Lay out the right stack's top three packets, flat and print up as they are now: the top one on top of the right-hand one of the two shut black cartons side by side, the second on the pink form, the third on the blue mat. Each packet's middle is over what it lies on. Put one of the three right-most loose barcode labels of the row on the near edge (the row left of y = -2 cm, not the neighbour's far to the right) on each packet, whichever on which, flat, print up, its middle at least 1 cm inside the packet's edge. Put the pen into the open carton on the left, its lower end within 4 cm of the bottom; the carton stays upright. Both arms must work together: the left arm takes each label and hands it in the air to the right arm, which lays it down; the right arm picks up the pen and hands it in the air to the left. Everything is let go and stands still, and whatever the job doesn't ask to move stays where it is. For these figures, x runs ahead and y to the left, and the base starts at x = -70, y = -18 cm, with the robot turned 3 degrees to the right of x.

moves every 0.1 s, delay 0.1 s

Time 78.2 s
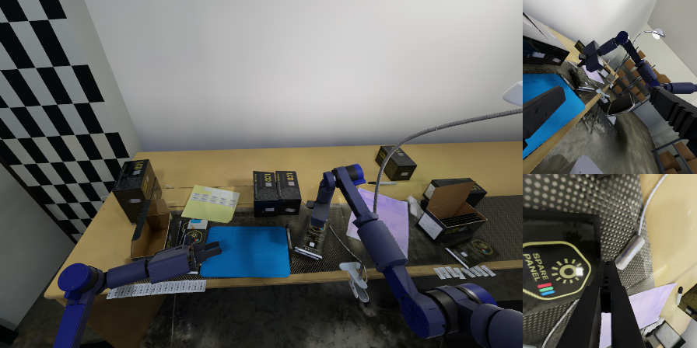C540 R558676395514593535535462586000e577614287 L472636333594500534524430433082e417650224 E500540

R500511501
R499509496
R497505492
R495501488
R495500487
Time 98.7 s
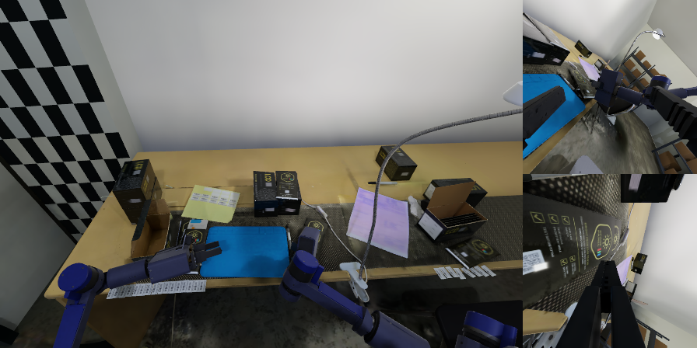C540 R543669358537549579510413549000e597634267 L472636333594500534524430433082e417650224 E500540

R479498457514490501500e515506489
R482498462511491503500e513505491
R487499470507493503500e510504493
R493499482504496501500e505502496
R498500493e502501498
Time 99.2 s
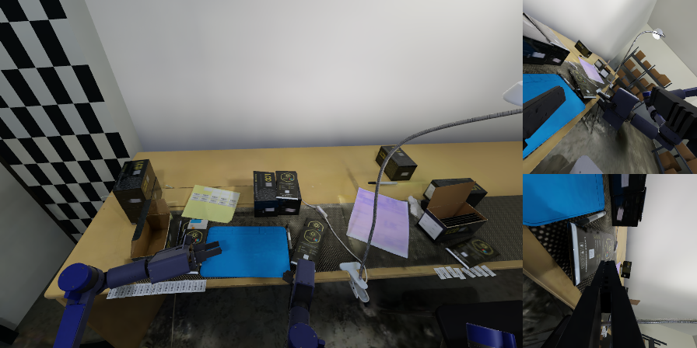C540 R534667340523532592507405531000e603637262 L472636333594500534524430433082e417650224 E500540

hold
hold
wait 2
R501505501503500500514
R502510502506500499507
R502513501506500498500
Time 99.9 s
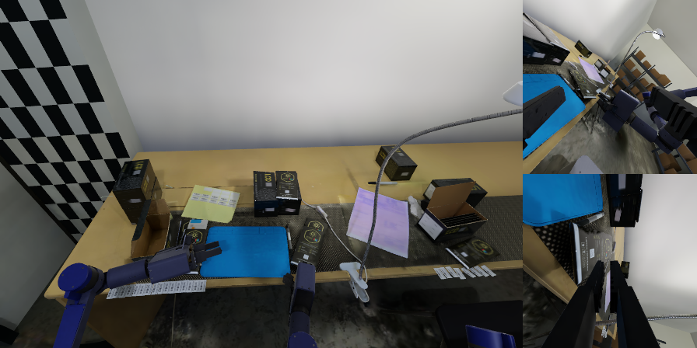C540 R534668339523528593507404527007e604637261 L472636333594500534524430433082e417650224 E500540

R501512501506499498500
R501512502506499498508
R501512502506500499508
R501512501506500499508
R501513501506499498505
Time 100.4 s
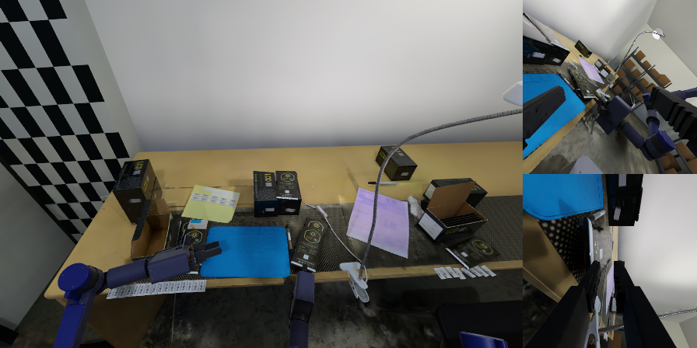C540 R535675340523516596505401516014e601639258 L472636333594500534524430433082e417650224 E500540

R501513502506499498507
R502512503506499498500
R502509506505500499500
R502507508504500499500
R502503511
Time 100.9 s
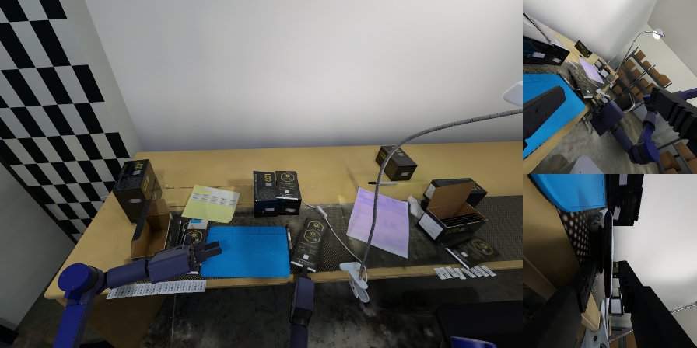C540 R537681342522506597502400505021e598640257 L472636333594500534524430433082e417650224 E500540

R503501512
R503501512
R503501512
R501501507
R500501502500500500479
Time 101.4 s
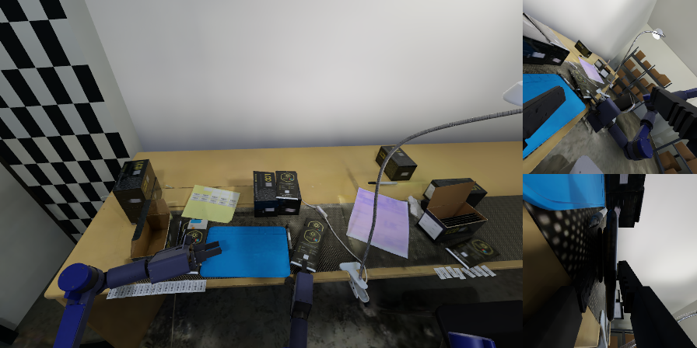C540 R537681347521504598501400504021e597639259 L472636333594500534524430433082e417650224 E500540

R500501500500500500478
R500499500500500500490
R500501500500500500492
R500501500500500500492
R500501500500500500492
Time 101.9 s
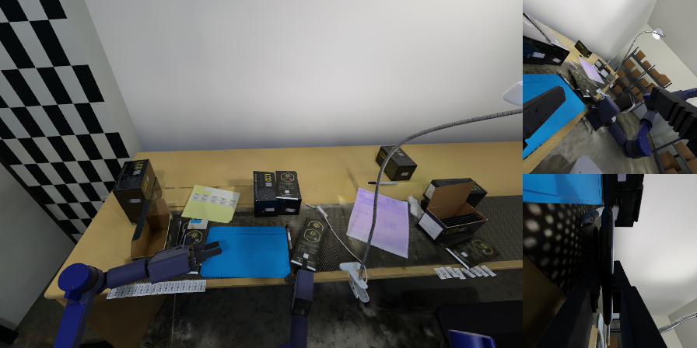C540 R537681349522503598501400503009e597638259 L472636333594500534524430433082e417650224 E500540

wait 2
R500494499503500499492
R500489499507500498492
R500486499505500499492
R499485499
R500485500
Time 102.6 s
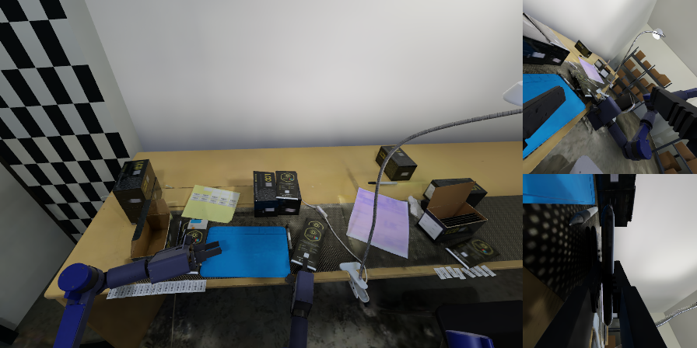C540 R537677347522499598500400499008e597638260 L472636333594500534524430433082e417650224 E500540

R501486500
R500486501499500500492
R500486501
R500491500
R501497500
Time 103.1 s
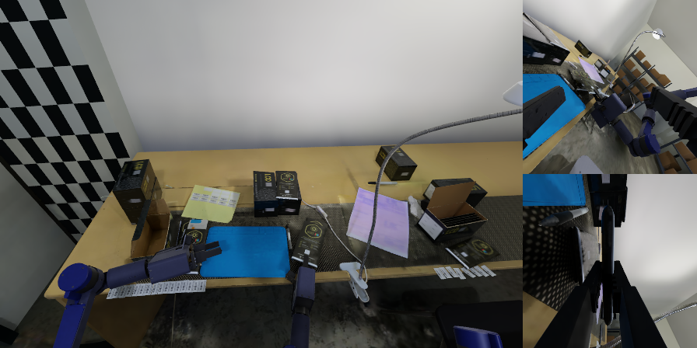C540 R537672347521500598500400500008e600638261 L472636333594500534524430433082e417650224 E500540

hold
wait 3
R499496499e503499502
R498488494502497500492e510496506
R497478488505492501492e520492511
R499472479507489500492e529488516
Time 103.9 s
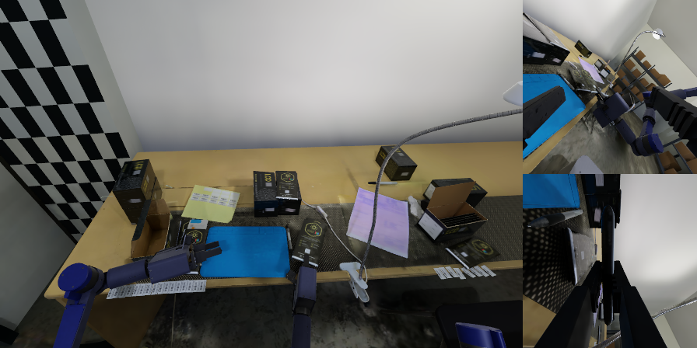C540 R536666344516497599501400497008e606635264 L472636333594500534524430433082e417650224 E500540

R503469470507487499492e534483519
R509470462506486499492e540478521
R518474455504485499492e543473522
R528478449501485498492e546468521
R539482447497486497492e547464519
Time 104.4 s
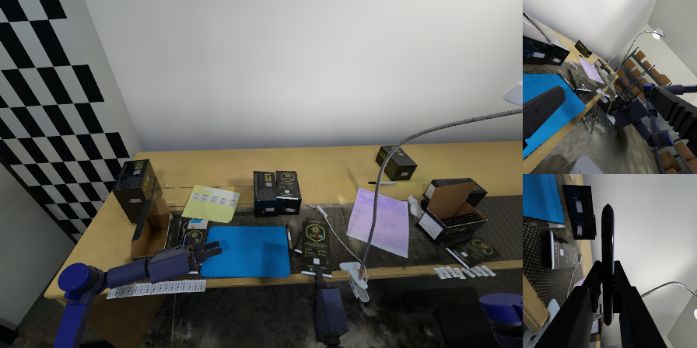C540 R541653325493489599501401489008e623625273 L472636333594500534524430433082e417650224 E500540

R548484448494488496492e545461516
R553485452493491495492e542461513
R554485457492493495492e537463509
R551485463491496495492e532465506
R544486471491498496492e525471504
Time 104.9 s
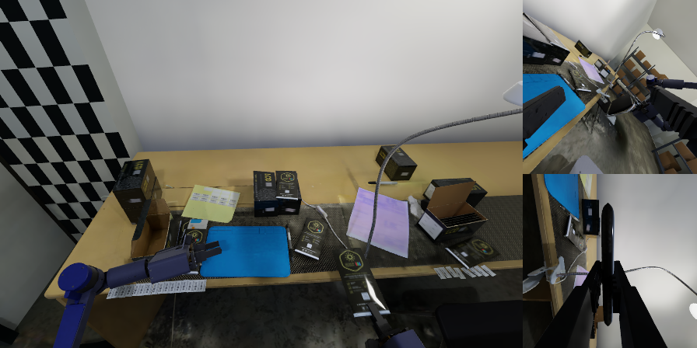C540 R567644299474502597495400501008e644607280 L472635333594500534524430433082e417650224 E500540

R533489479493499497492e518478502
R520493488496500498492e511488500
R507497496e504496500
hold
hold
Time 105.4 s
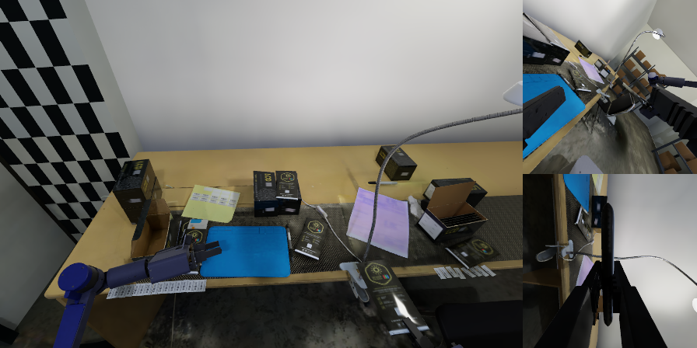C540 R578640292474511596491401509008e654595280 L472635333594500534524430433082e417650224 E500540

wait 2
R516504505501500492492e511485500
R555510517500500476492e533452498
R588511522498503466492e548427491
R578506516498505473492e539441486
R536501507499503489492e517475491
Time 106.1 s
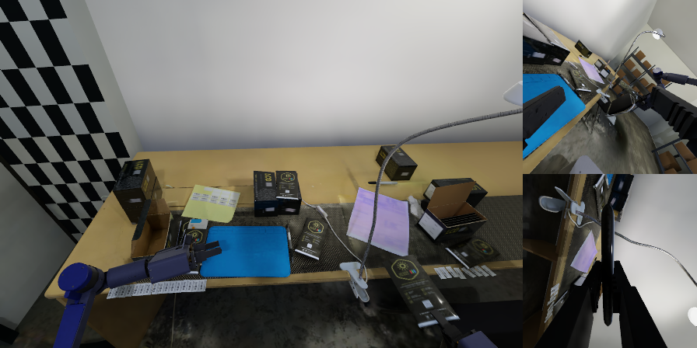C540 R602644298481521596459409512008e664580279 L472635333594500533524430433082e417650224 E500540

R507500502
hold
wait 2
R500503503e500501500
R499511513500501499492e499501500
R498521528499502499492e498502501
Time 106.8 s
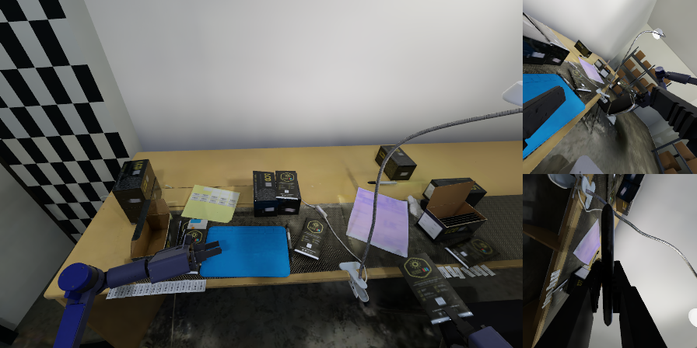C540 R608646301484523596453412513008e667574277 L472635333594500534524430433082e417650224 E500540

R498528542498503500492e498501501
R500532555498505501492e497501502
R504533567497508502492e496502502
R508530576496510505492e496501503
R511524580495512508492e495501504
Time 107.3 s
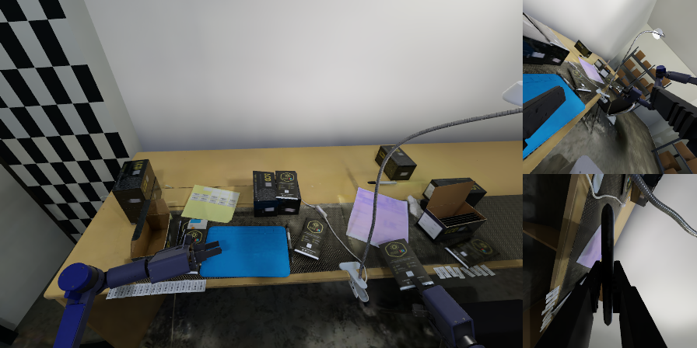C540 R609663332495528596459412524008e666575278 L472635333594500534524430433082e417650224 E500540

R513516581495513511492e495500504
R514509578495514514492e495500504
R514502573496513516492e495500504
R511497564497512517492e495500504
R509493552498510515492e496500504
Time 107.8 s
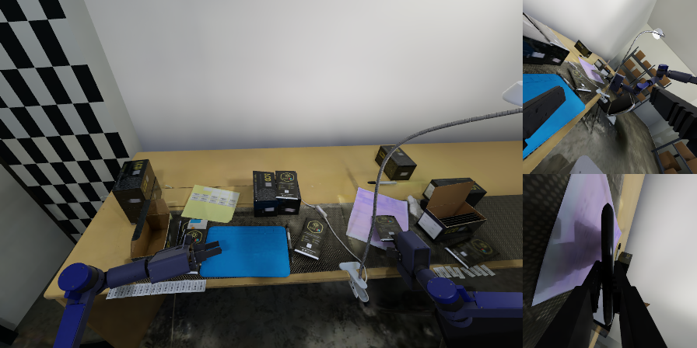C540 R616668368508537593487408537008e663575280 L472635333594500534524430433082e417650224 E500540

R506493537499507512492e497500503
R504495522499504508492e498500501
R501498508500501503492e499500501
hold
hold
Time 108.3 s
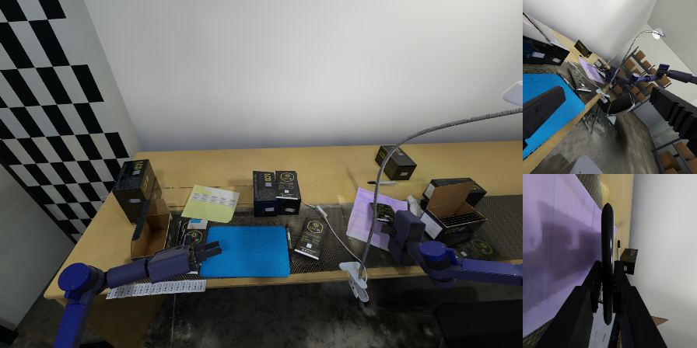C540 R618666381510539591505408539008e662575281 L472635333594500534524430433082e417650224 E500540

hold
hold
R500506500
R500512500
R500512501
R500514499
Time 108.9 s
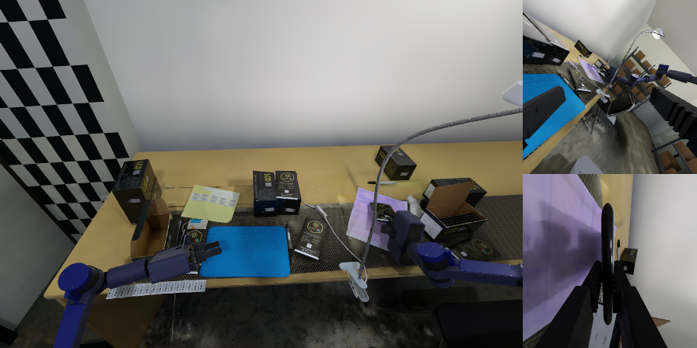C540 R618668382510538592505408538008e661576282 L472635333594500534524430433082e417650224 E500540

R500511499495500500514
R499510498490500501513
R499509498489501502511
R500511498489500501500
R500512499490500501505
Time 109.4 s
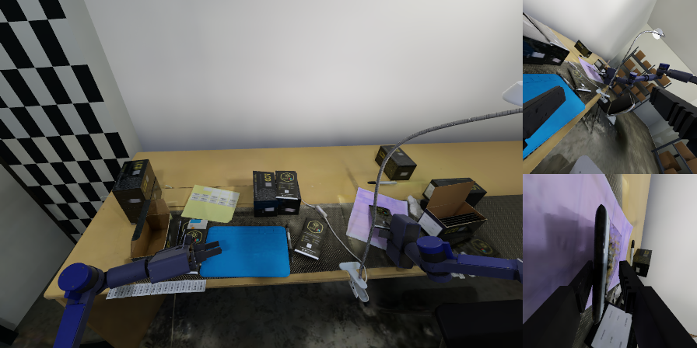C540 R618675380509553584506415553024e660574283 L472635333594500534524430433082e417650224 E500540

R500512499490500501500
R499512499490500501506
R499512499490500502500
R499507494494500501500
R499502491
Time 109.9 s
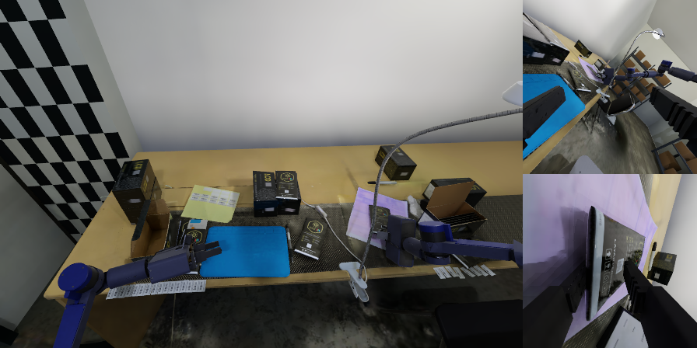C540 R618681379508566575508425566032e658569286 L472635333594500534524430433082e417650224 E500540

R499501493
R500500494
R499500492
R499500492
R499497492
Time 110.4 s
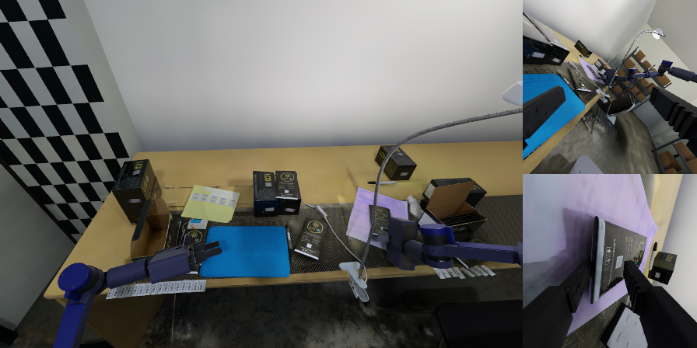C540 R617680376508566575507425566032e659568285 L472635333594500534524430433082e417650224 E500540

R499494492
R500491495499500500495
R500488497499500500495
R500487498500500500494
R500488498
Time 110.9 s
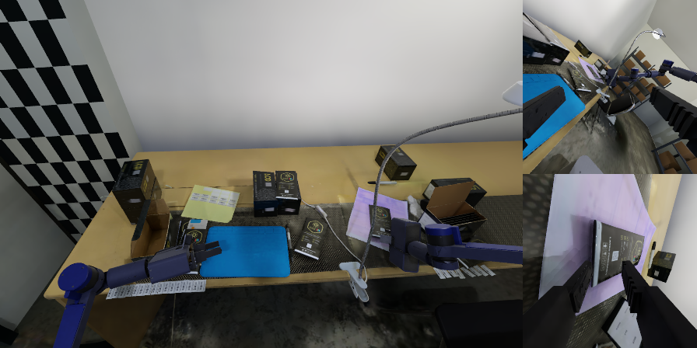C540 R616677373508567574508426567027e661565284 L472635333594500534524430433082e417650224 E500540

R500493499
R500498500
hold
hold
R498501495e501500500
R492503479498500499500e501499499
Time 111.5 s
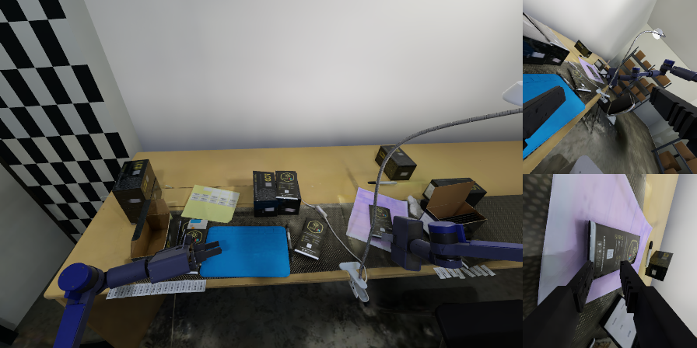C540 R616674372508567574508426567024e662563283 L472635333594500534524430433082e417650224 E500540

R486506458495499498500e502497499
R482506439493498498500e503495498
R483504425492498497500e503494498
R486499414491498495500e503494498
R490493407491497494500e503494498
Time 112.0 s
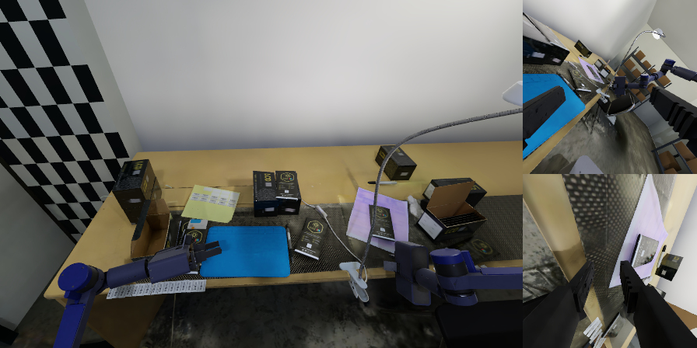C540 R608676338510575565501435576024e663561282 L472635333594500534524430433082e417650224 E500540

R496487406492497494500e503494498
R502482411492497495500e503494498
R506478421493497495500e503494498
R508477435494497495500e502496498
R507481451496498497500e502497499
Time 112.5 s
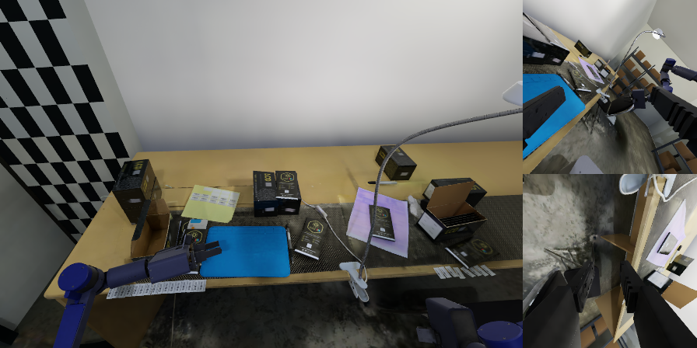C540 R608668297514582556491445583024e664558281 L472635333594500534524430433082e417650224 E500540

R505488472498499498500e501498499
R502496490e501499500
hold
hold
hold
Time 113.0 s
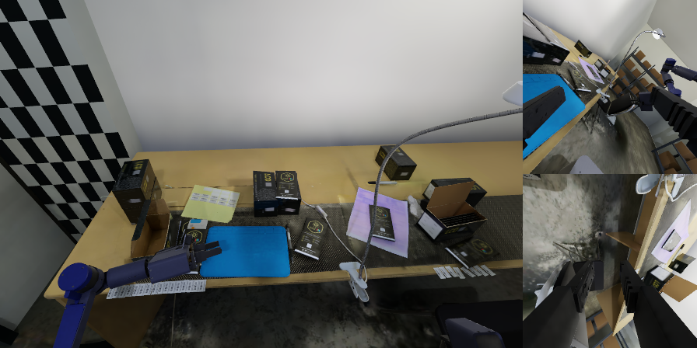C540 R610663287516583553489448584024e665558281 L472635333594500534524430433082e417650224 E500540

hold
R498500503e500500500
R491500513502499501500e498503502
R481501526504497502500e494508506
R471500539506496502500e489513509
R461498549508496502500e484519513
R453495557510497503500e480524514
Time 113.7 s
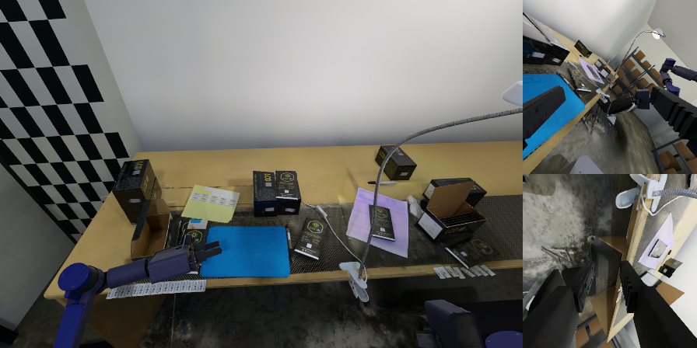C540 R601663300512579560487441580024e662561284 L472635333594500534524430433082e417650224 E500540

R446492563511497504500e477526515
R442487568511498504500e474528515
R439481570511499504500e471531514
R439477570510501505500e469533512
R443474570509503506500e466535510
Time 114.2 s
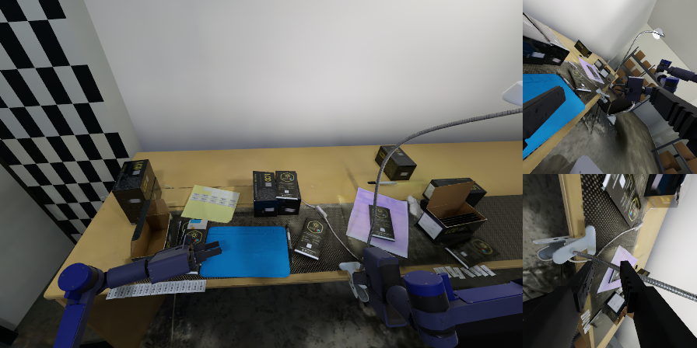C540 R571655336505566575488426566024e648575291 L472635333594500534524430433082e417650224 E500540

R449472568507505506500e464535508
R458473565505507505500e462536506
R467477561502508505500e460536503
R477484555499510506500e460535500
R487492548497511506500e459533498
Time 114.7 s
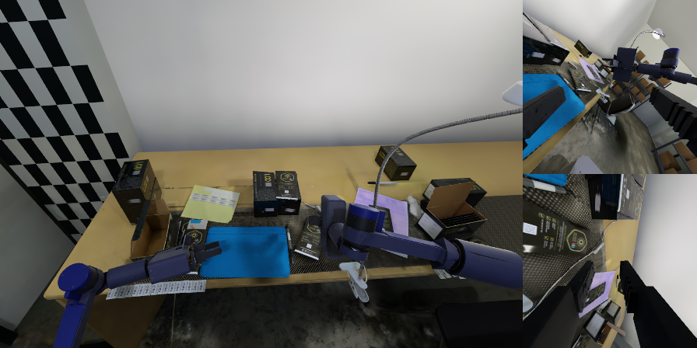C540 R550642371508559580502419559024e629594294 L472635333594500534524430433082e417650224 E500540

R496501541494511505500e460531495
R503512533491511505500e461528493
R508523524488510505500e463526492
R510531516487509504500e465523490
R510536508486509504500e467520490
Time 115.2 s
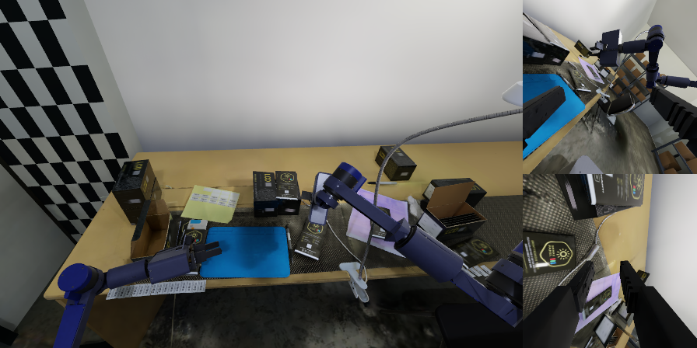C540 R550646390517571568520430568024e609609291 L472635333594500534524430433082e417650224 E500540

R509539500486507505500e471517490
R507540494487505505500e476515490
R506537491488504504500e479511491
R503531491490503503500e482508494
R502524492492502502500e487505496
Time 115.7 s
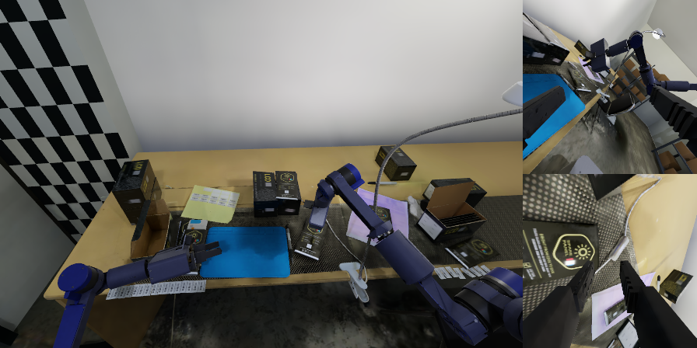C540 R555666389518586547532449580024e596616287 L472635333594500534524430433082e417650224 E500540

R501514494495501501500e493503498
R500505498e497501499
hold
hold
hold
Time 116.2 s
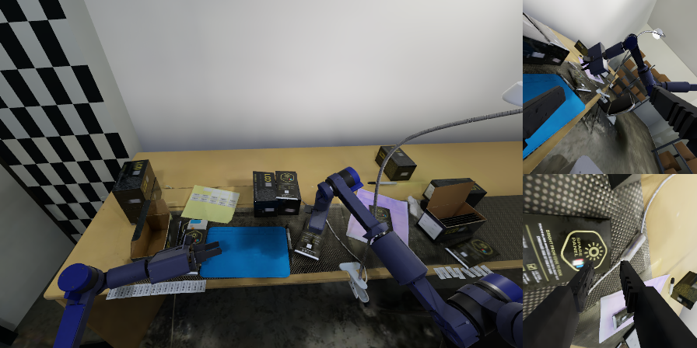C540 R555671387517589542534455582024e593617286 L472635333594500534524430433082e417650224 E500540

hold
R499503505500499500494
R498505509500497500494
R498506511500496500492
R498505512500496500494
R499506512500496500492
R498505512501496501494
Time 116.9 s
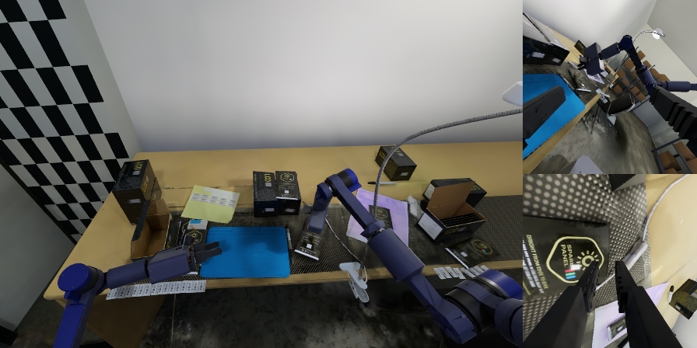C540 R555675391515589542529455585013e591616287 L472635333594500534524430433082e417650224 E500540

R498506511500496501495
R499507511500496500500
R500507511500497500493
R500508510500498500495
R500509509
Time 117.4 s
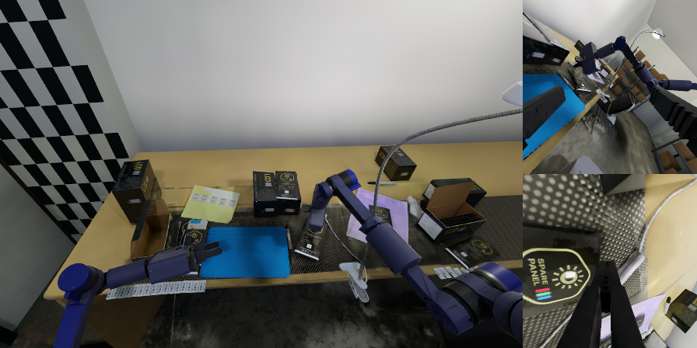C540 R554679398511589543523455586000e589612290 L472635333594500534524430433082e417650224 E500540

R500511506
R499510502
R497510499
R497505493
R498501488
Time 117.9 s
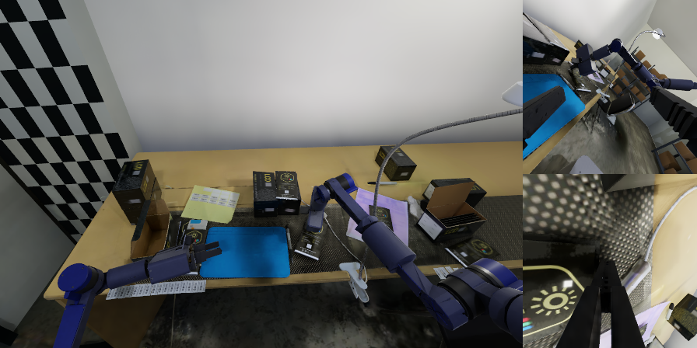C540 R553683399511589544522455586000e588611290 L472635333594500534524430433082e417650224 E500540

R499500487
R500502486
R499501487
R499501487
R499500487
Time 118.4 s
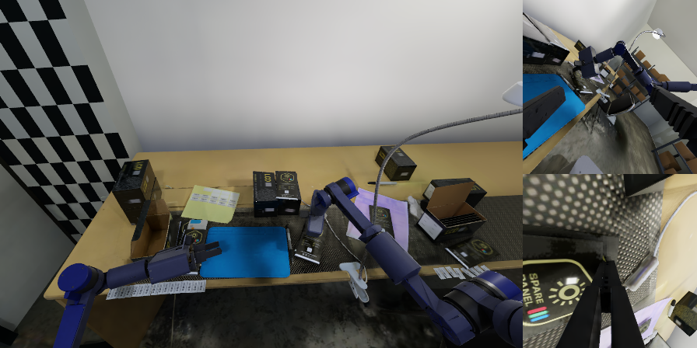C540 R552682393511589544522454586000e591617286 L472635333594500534524430433082e417650224 E500540

R500500487
R499500486
R499501486
R499501486
R499500487
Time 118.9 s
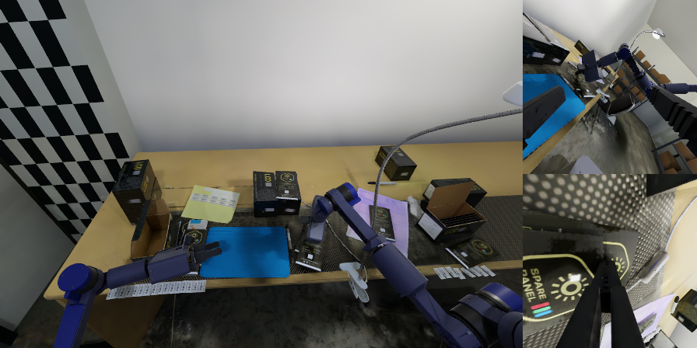C540 R552682386511589544522454586000e594622282 L472635333594500534524430433082e417650224 E500540

R499500487
R499500487
R499500486
R499500486
R499501487
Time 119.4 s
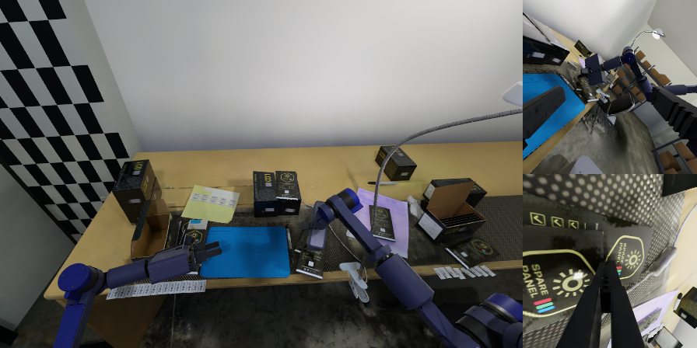C540 R551682379511589544522454586000e597626278 L472635333594500534524430433082e417650224 E500540

R499500487
R499500486
R499500487
R499500487
R499500487
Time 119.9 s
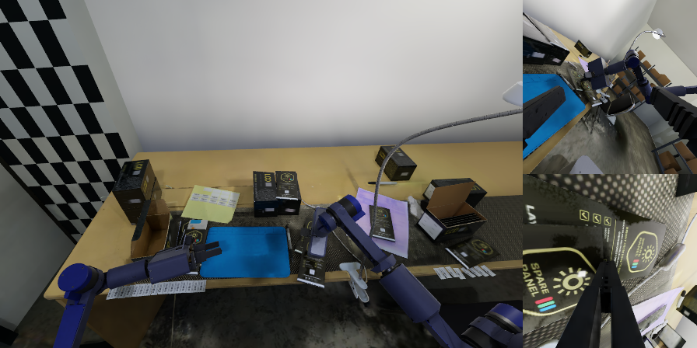C540 R550682372511589544523455586000e599629275 L472635333594500534524430433082e417650224 E500540

R499501486
R499500487
R500500492
R501496500
R501491503
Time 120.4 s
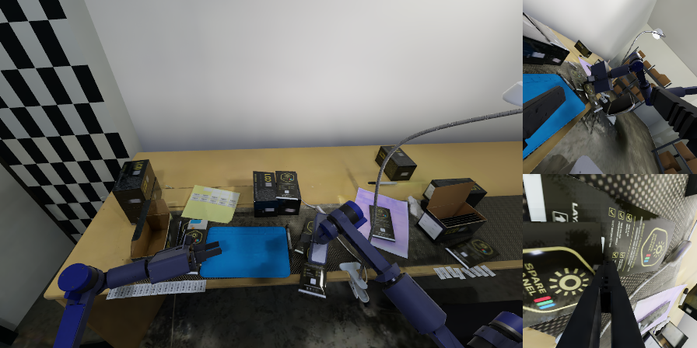C540 R550682366511589544522455586000e601631272 L472635333594500534524430433082e417650224 E500540

R501489503
R501488502
R500488500
R500488499
R500489500
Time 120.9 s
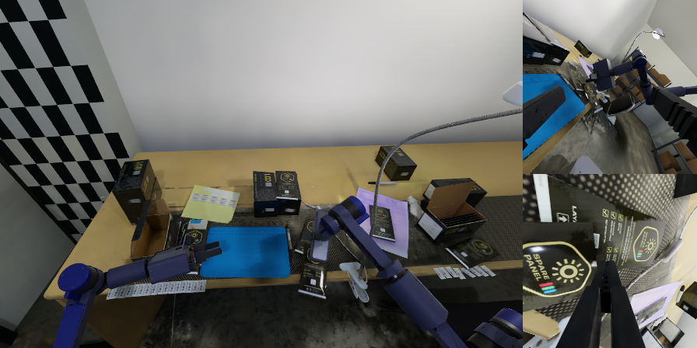C540 R550677366511589543523455587000e601630273 L472635333594500534524430433082e417650224 E500540

R500489500
R499488499
R499488499
R500493500
R500498501
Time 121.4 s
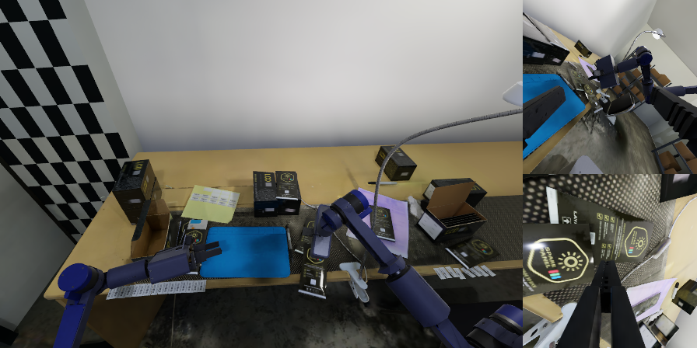C540 R550671366511589543523455586000e602629274 L472635333594500534524430433082e417650224 E500540

hold
hold
R501501498501500499500e501501499
R503505493503501495500e504502496
R506510488506501491500e507504494
R506512482510501488500e510507490
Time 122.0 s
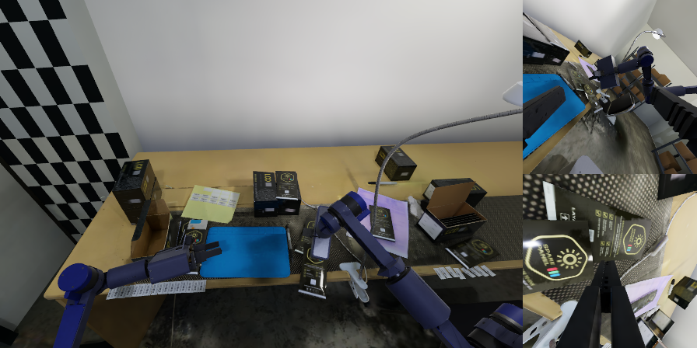C540 R551672365516587547521451584000e603629274 L472635333594500534524430433082e417650224 E500540

R505512476514501487500e513508487
R502510471517499488500e515508485
R498507467519496489500e517508484
R493504462521494492500e518508484
R487500458522491496500e519506485
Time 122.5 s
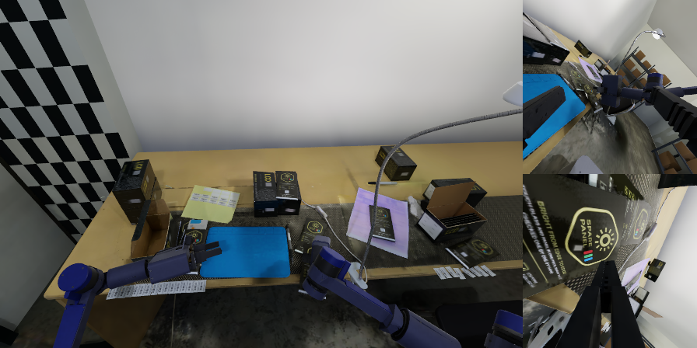C540 R552676350531564571508424565000e610633267 L472635333594500534524430433082e417650224 E500540

R483497454520489499500e519505486
R482496453518488502500e517504487
R482495454515488505500e515503488
R484495458512489505500e513502490
R487495467508491505500e509502493
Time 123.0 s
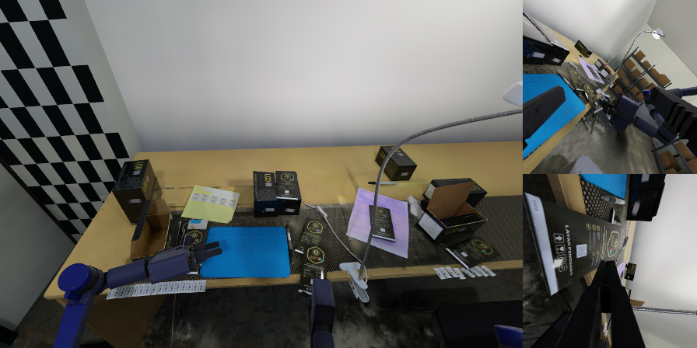C540 R543674327514536592501407536000e618635260 L472635333594500534524430433082e417650224 E500540

R492497480504495503500e506501496
R498499492e502500499
hold
hold
hold
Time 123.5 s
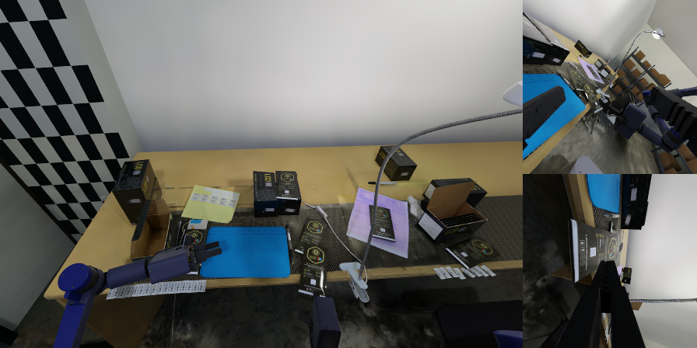C540 R541673320507531595502405531000e620636258 L472635333594500534524430433082e417650224 E500540

hold
R500505501504500500514
R500510501508500500507
R499512500509499499500
R499512499508499499500
R499512500508500499508
R499512500509500499508
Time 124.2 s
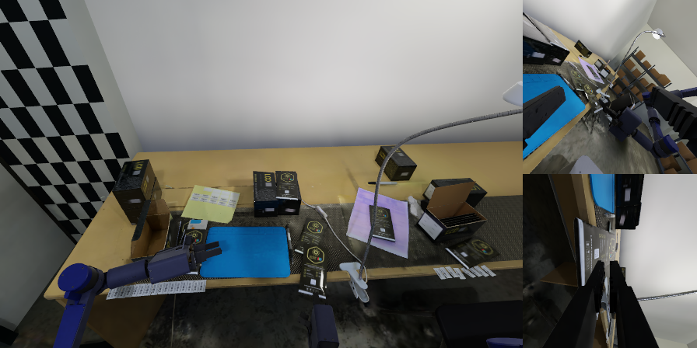C540 R541678321507517598501402517007e618638256 L472635333594500534524430433082e417650224 E500540

R499511500509500499508
R500512500508500499505
R499511500508500500507
R499511501508500500505
R499509505507500499500
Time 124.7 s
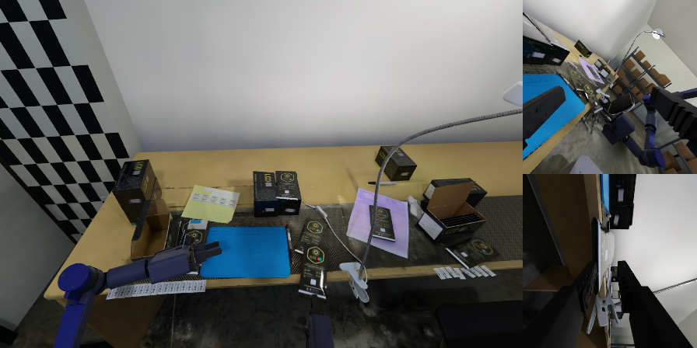C540 R541684321507501600501400501021e612641252 L472635333594500534524430433082e417650224 E500540

R500507508505500499500
R500503511
R500501512
R501500512
R501499512
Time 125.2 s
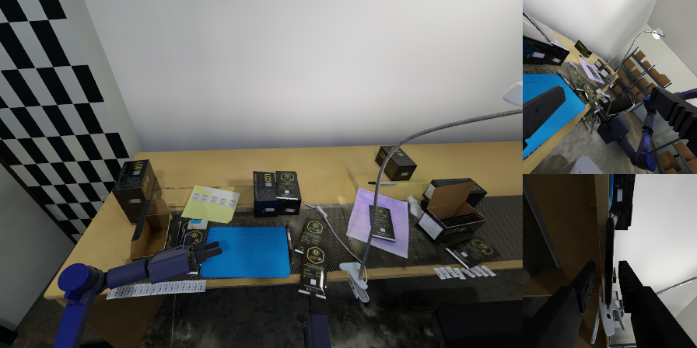C540 R541687325507496600500400496021e607642252 L472635333594500534524430433082e417650224 E500540

R500499507
R500500502500500500478
R500500501500500500478
R500499501500500500491
R500501500500500500491
